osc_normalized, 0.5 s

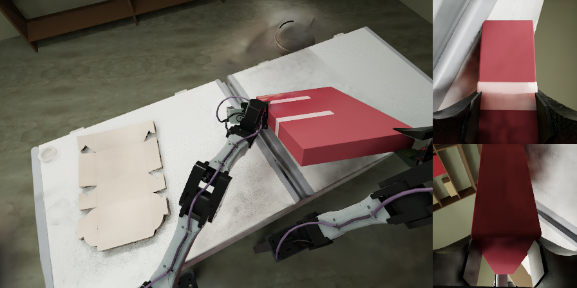R 129 -540 232, 83 -1 -55, -55 11 -83, 52. L 453 -332 65, 64 -61 -46, 51 -11 85, 52. Camera 31 49 793, 43 -17 -89, -37 -93 0

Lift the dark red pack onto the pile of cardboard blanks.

[-0.059, -0.022, 0.019, -0.184, 0.012, -0.023, 0.58, 0.092, 0.118, -0.019, 0.046, -0.004, 0.067, 0.73]
